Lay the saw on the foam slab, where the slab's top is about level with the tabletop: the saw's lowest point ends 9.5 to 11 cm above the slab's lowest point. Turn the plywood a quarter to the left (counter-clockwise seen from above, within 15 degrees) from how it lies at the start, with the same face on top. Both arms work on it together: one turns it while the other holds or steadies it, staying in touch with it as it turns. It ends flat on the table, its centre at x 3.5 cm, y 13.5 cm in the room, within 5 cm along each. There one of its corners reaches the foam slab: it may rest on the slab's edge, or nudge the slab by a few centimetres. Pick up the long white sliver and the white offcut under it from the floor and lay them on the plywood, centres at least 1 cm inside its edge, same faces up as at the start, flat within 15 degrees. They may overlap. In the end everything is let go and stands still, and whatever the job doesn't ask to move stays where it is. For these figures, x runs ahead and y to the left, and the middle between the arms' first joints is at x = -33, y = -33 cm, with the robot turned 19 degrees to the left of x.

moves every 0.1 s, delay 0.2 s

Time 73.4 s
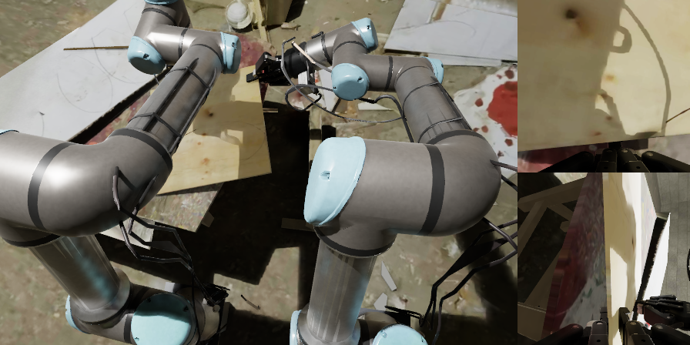C570 R480709388412548499452412499015 L441719396500600500400500490000

R480502509499494500490 L478501491500489501500
R479502509500494500490 L477500491500488501500
R478502509500494499490 L477500491499488500500
R478502509500494499490 L477500491499488500500
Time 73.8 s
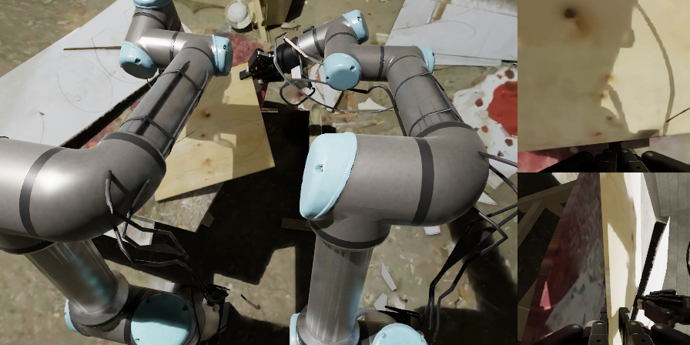C570 R476709390412548495452412497015 L436719394500600500402500482000

R478504508500494499490 L477501491499489500500
R477505508500494498490 L478501490499489500500
R477506508500494497490 L478501490500489500500
R477506508500495496490 L478501491500489500500
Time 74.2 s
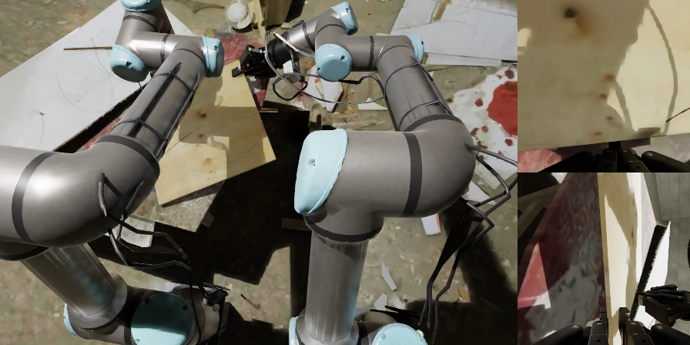C570 R470709393413549490452413494015 L430718392500600500404500472000

R477506508500495496490 L478501491500489500500
R480506507500496496490 L481501492500491500500
R480506507500495497490 L481501492500491500500
R480506507500495497490 L481501493500491500500
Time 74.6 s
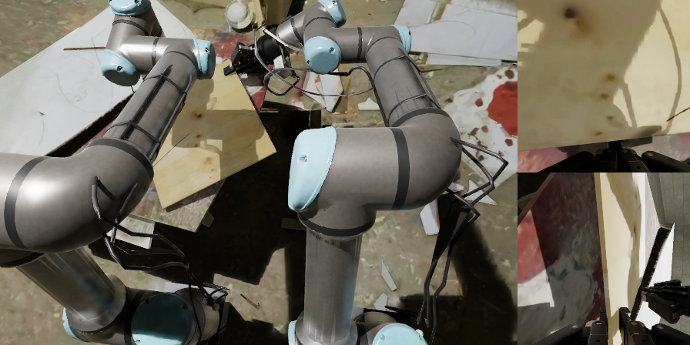C570 R464710395415551486450414492016 L425719390500600500407500463000

R479506507501495497490 L481500493500491500500
R478506507501495496490 L480500492500491500500
R477506507501495496490 L480500492499490500500
R477506507501495496490 L480500492499490500500
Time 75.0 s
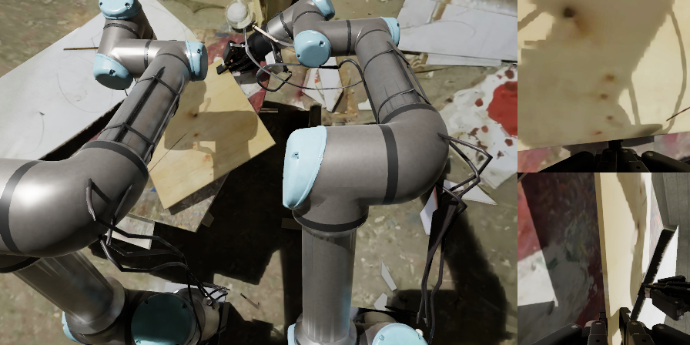C570 R460711396417553483448415489016 L421719389500600500410500456000

R477506506500495496490 L480501492499490500500
R477506506500495496490 L480501492499491500500
R477506506500495496490 L480501492500491500500
R477506506500495497490 L480501492500491500500
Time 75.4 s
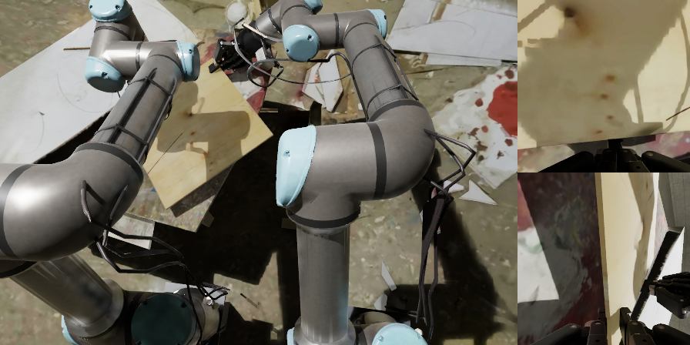C570 R454711398420556480446417486017 L416719387500600500414500449000

R476507506501495497490 L481501492500491500500
R476507506501496497490 L481500493500491500500
R480506505501496497490 L484500494500492500500
R485508504500497498490 L487500497500494500500
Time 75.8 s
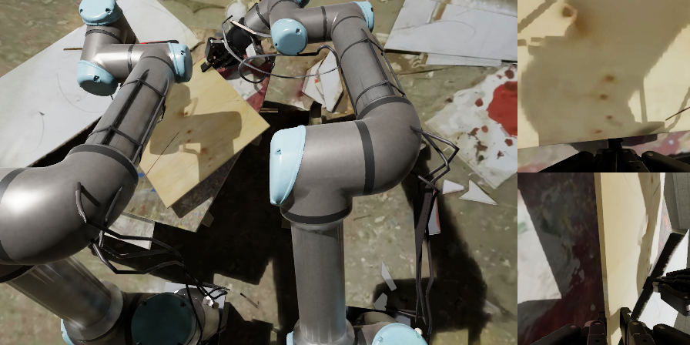C570 R449712400422558477444419483018 L411719385500600500418500443000

R491509502 L491500499500496500500
R495509501500499499514 L494501500
R498508500500500499508 L496501501
R499506500500500499508 L498501501
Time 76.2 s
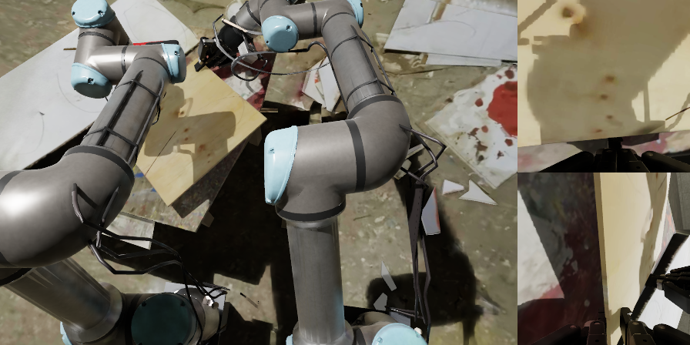C570 R445713401424560476443420481018 L408719384500600500421500438000

R500505500500500499508
R500504499
R500503499
R500503499
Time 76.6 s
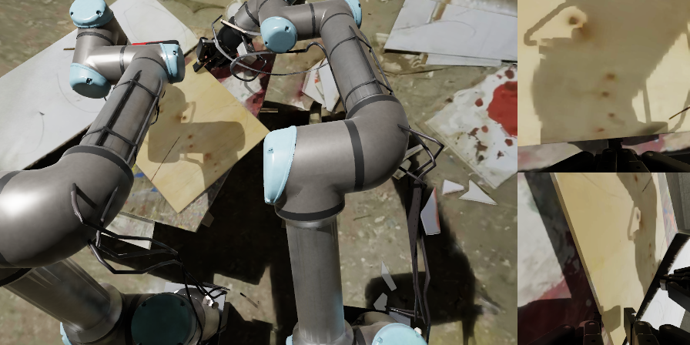C570 R444714401424560476443420481026 L407718384500600500422500438000

R500503499
hold
hold
hold
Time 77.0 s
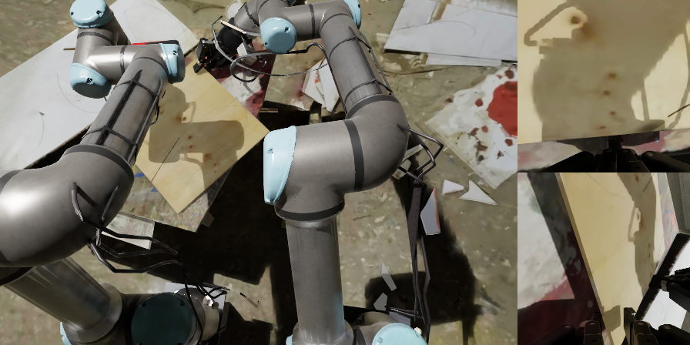C570 R444715401424561476442420481026 L407719384500600500422500438000

hold
R507493503 L500490500
R514488505 L500482500
R526479506499501500518 L496468501
R537470508500501499518 L492455502499501499500
R548461505498505495518 L482448504496501493500
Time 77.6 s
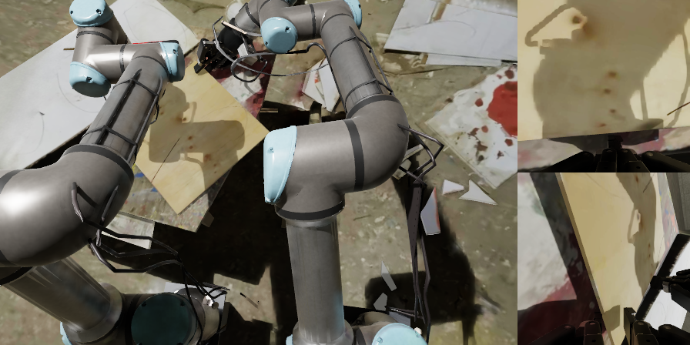C570 R445715401424560475442420482026 L407718385500600500422500438000

R557455502497509491518 L472443507492501487500
R565451499496513488500 L462440509489500482500
R570449496495515486500 L454439511487500478500
R573448495494516485500 L449437512486500477500
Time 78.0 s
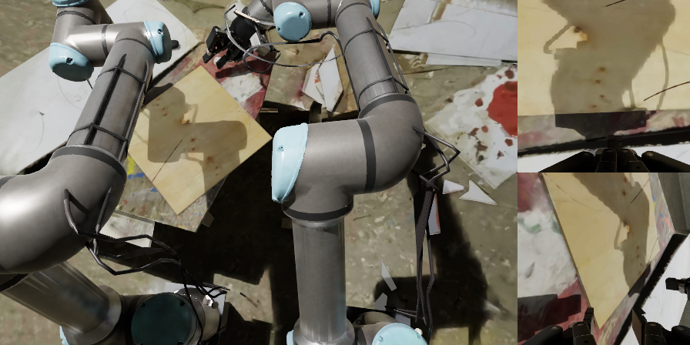C570 R454708402425562476440421484044 L404708385503600498421501438000

R574447494494516484500 L447437512486500476500
R557459495495513488500 L459452508489500482500
R545468495496510490500 L470464505492500487500
R533476496497507493500 L480476503495500491500
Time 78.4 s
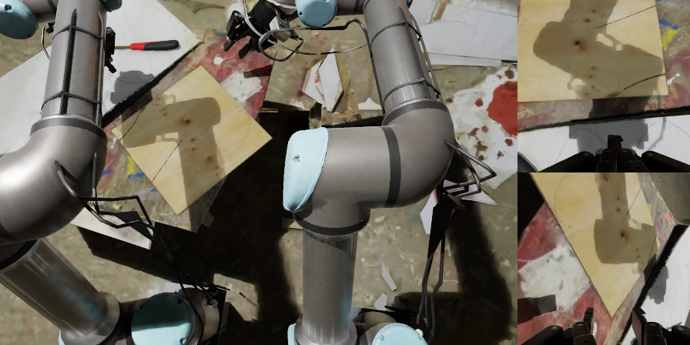C570 R472695401431570483429430497044 L392691389522596486422509438000

R526481497498506495500 L486483502496500494500
R522483498498505495500 L489487502497500495500
R520484498499504496500 L491489501497500496500
R518486498499504496500 L492491501498500496500
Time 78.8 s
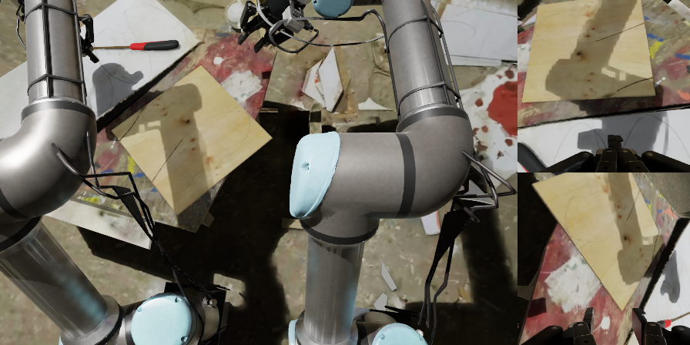C570 R481689400435575485424435504044 L386684390531593481423513437000

R516486499499503497500 L493492501498500497500
R515487499500503497500 L494493501498500497500
R514488500500503497500 L495494501498500497500
R511490500500502498500 L496495501
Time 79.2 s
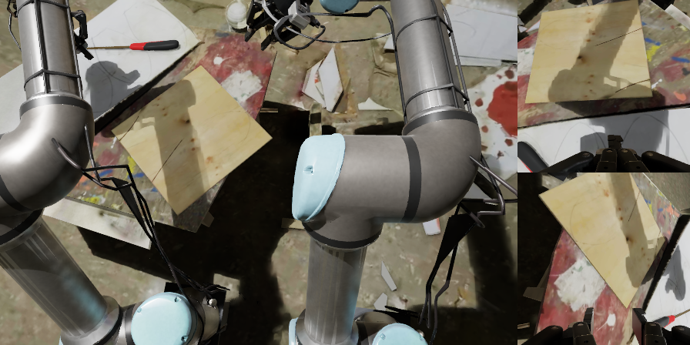C570 R485686400437576486422437507044 L384682391534592479424514437000

R510491500500502498500 L497497500
R509491500 L498498500
R508491500500502498500
R508491500
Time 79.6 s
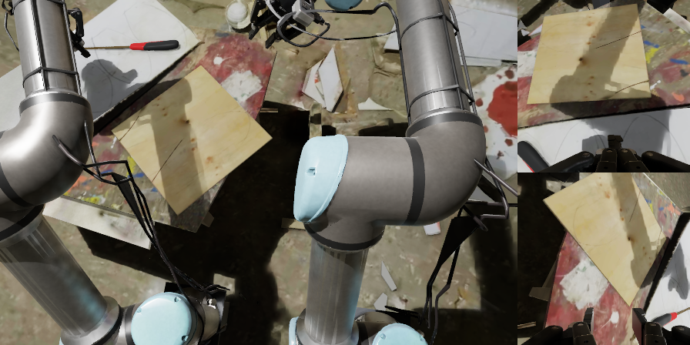C570 R488685400438578487421439509044 L383681391536591478424514436000

R508492500
R507492499500502499500
R507493499
R506493499500502499500
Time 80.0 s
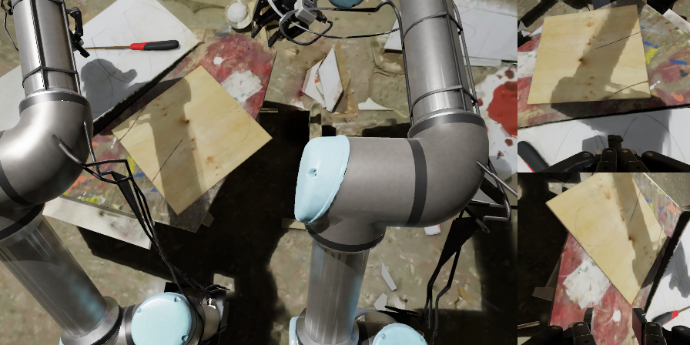C570 R490683400439578488421440510044 L382680391536591478424515436000

R506494499
R505495499
R505495500499501499500
R505495500
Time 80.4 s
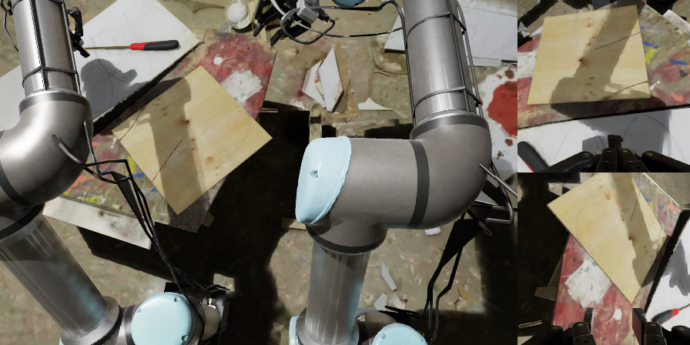C570 R491682400439579488421440511044 L382680391536590478424515436000

R505495500
R505495500500501499500
R505496500
R504496500
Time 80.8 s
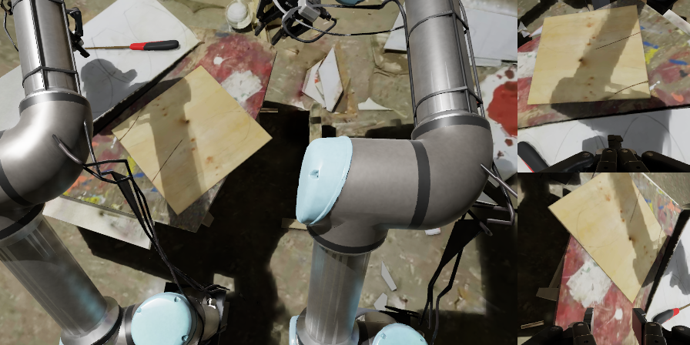C570 R492682399440579488420441512044 L382680391536590478424515436000

R504495500500501499500
R504495500
R504495500
R504495500
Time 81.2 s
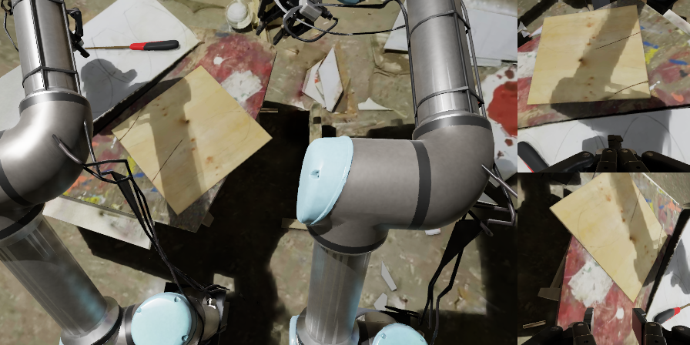C570 R493681399440579488420441513044 L382680391536590478424515436000

R503495500
R502496500
R502496500
R501497500
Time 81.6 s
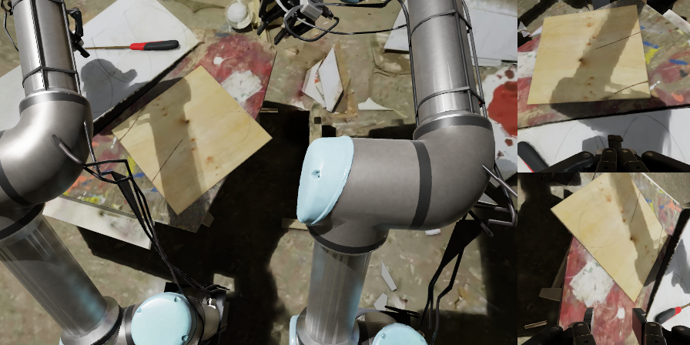C570 R493681399440579488420442513044 L382680391536590478424515436000

R501497500
hold
hold
hold
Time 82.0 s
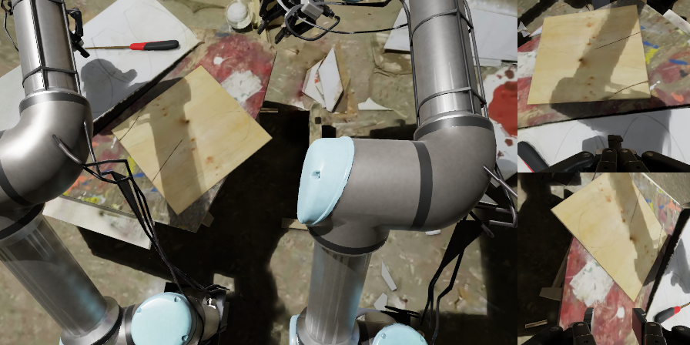C570 R494680399441580488420442513044 L382680391536590478424515436000

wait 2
R506509504499501498500
R524533514498505494500
R553568527495510489500
R589611540492516483500
R579600534493514485500
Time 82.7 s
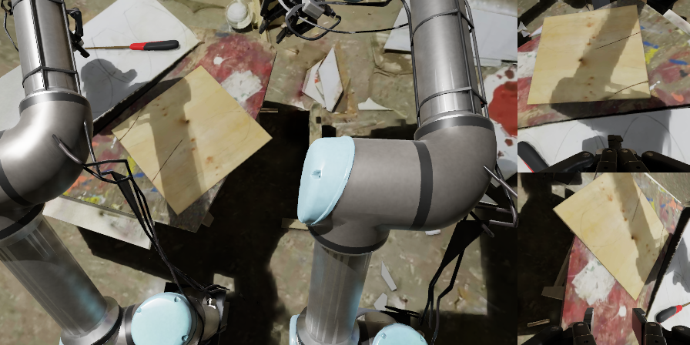C570 R496682400442581489419443514044 L382680391536590478424515436000

R561577524495511488500
R583601525493515485500
R565579517494511488500
R604622520491518481500
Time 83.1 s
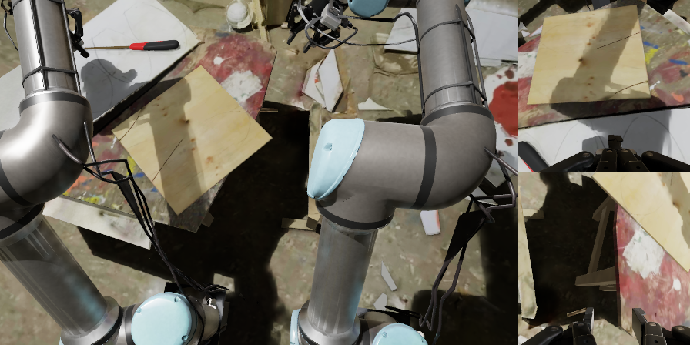C570 R512702408450586491415453525044 L382680391536590478424515436000

R584599514493515485500
R565577509495512488500
R594608504493517483500
R574586501494514487500
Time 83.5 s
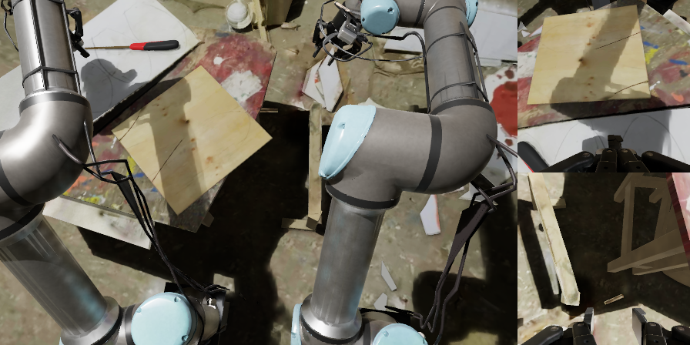C570 R531724413460591491414466537044 L382680391536591478424515436000

R614628492491521479500
R592603491493517483500
R570579491494513487500
R594605479493518483500
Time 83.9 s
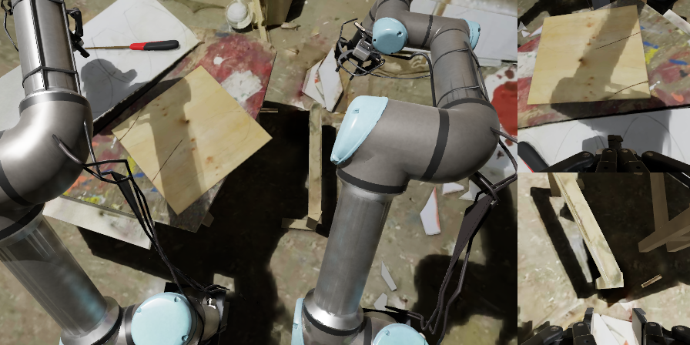C570 R554749415472596491416481551044 L382680391536590478424515436000

R573582481494515486500
R605616464492522480500
R583592469494517484500
R602612452492522479500
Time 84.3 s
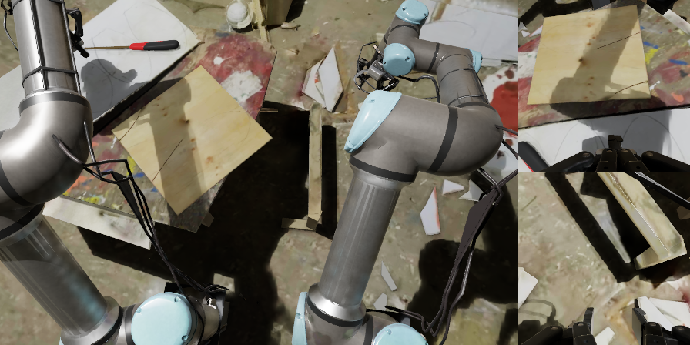C570 R574771412484598489422494562044 L382680391536591478424515436000

R577585460494517484500
R587597446493520481500
R564573457495515486500
R568578448494517484500
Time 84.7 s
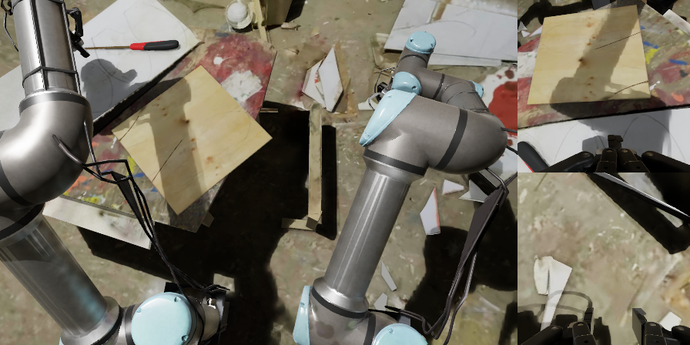C570 R597795403497599485433509574044 L382680391536591478424515436000

R563573447495516485500
R553562452495514487500
R538545464497510491500
R523529476498506494500
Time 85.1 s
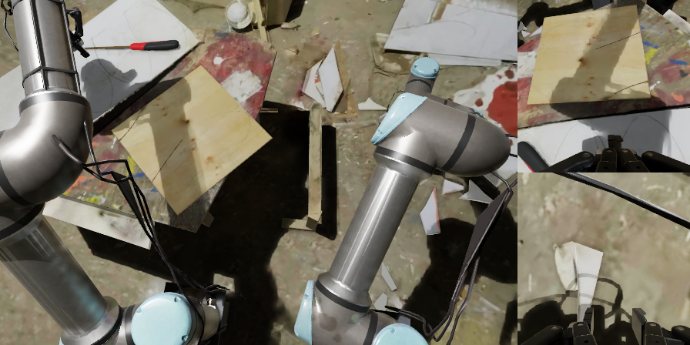C570 R613813392508598480446521582044 L382680391536591478424515436000

R511517486499503497500
R505510492
R501506495
R500504497
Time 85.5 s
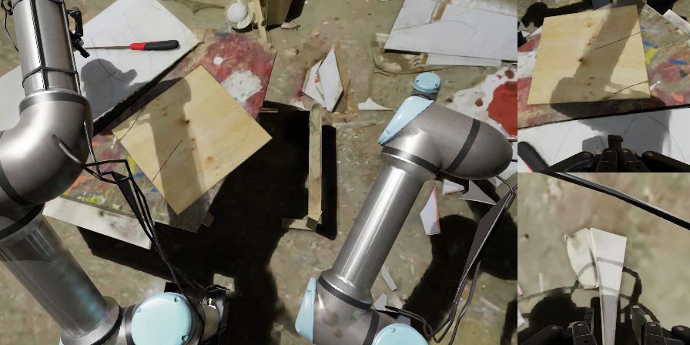C570 R621821385512597478453525585044 L382680391536591478424515436000

R499503497
R499502498
hold
hold
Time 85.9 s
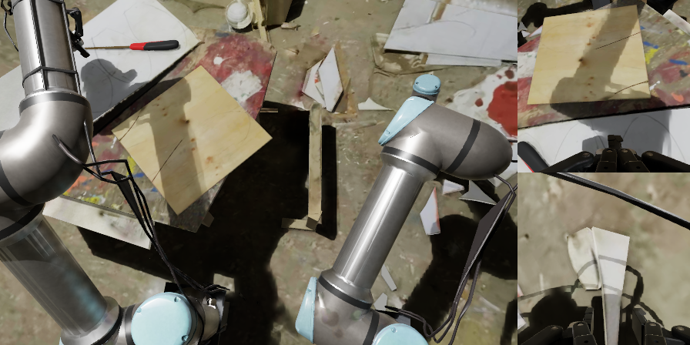C570 R621822384513597478453526585044 L382680391536591478424515436000

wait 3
R500505499
R501510498500501500500
R501516496
R502518496500502500500
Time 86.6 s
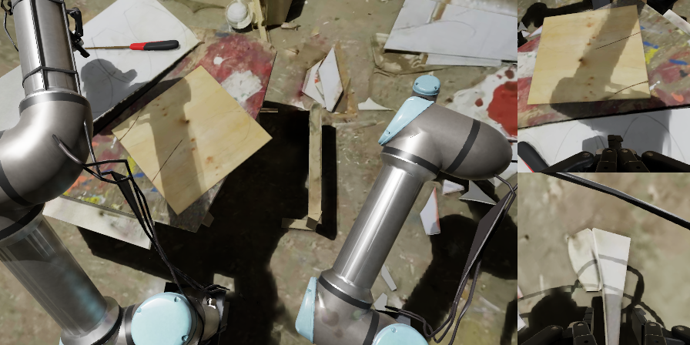C570 R621823384513597478453526585044 L382680391536591478424515436000

R502520496
R502522495
R502520496500502500500
R502515497
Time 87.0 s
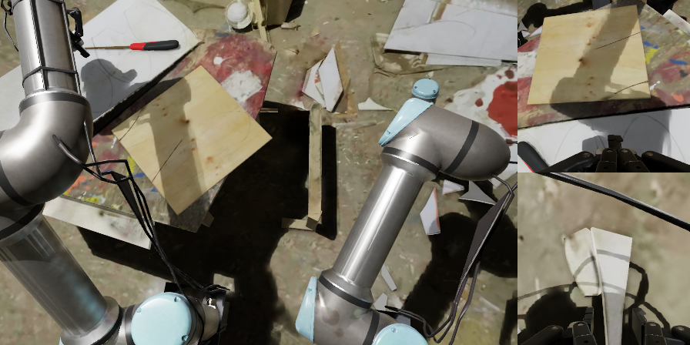C570 R621827383512597477454526585044 L382680391536591478424515436000

R502509498
R501505499
R501502500
R501501501500500500460
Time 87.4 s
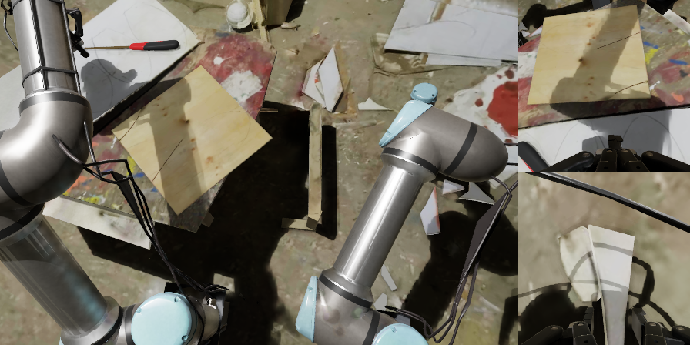C570 R621830382512597477455526586044 L382680391536591478424515436000

R501500501500500500460
R501500501500500500460
hold
R500500500500500500471
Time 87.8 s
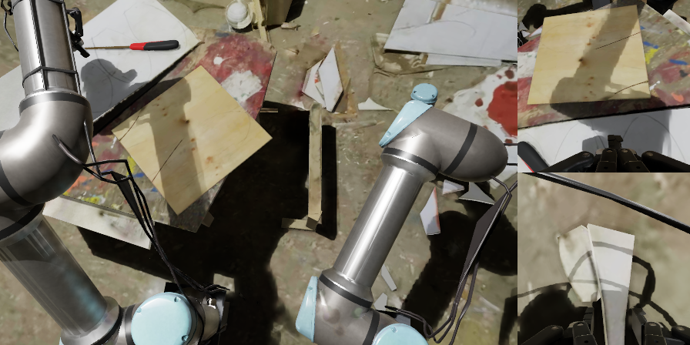C570 R622831382512597477456526586037 L382680391536591478424515436000

R500500500500500500476
R500500500500500500476
R500500500500500500476
hold
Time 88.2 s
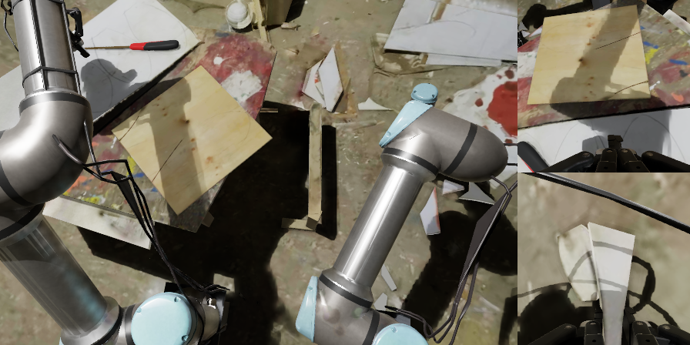C570 R622831382512597477456526586025 L382680391536591478424515436000

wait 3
R500490500
R500481500
R497463499
R495448499
R485434497502500500490
R476425496504500501490
R468419494505500501490
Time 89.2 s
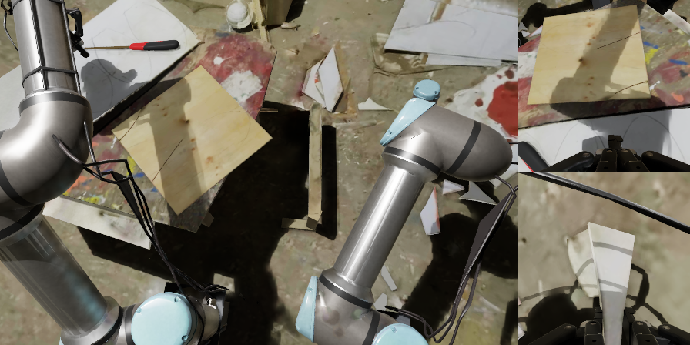C570 R621826382512597477456526586025 L382680391536591478424515436000

R462416493506500502490
R469435494504500501490
R467435494505500501490
R465434493505500501490
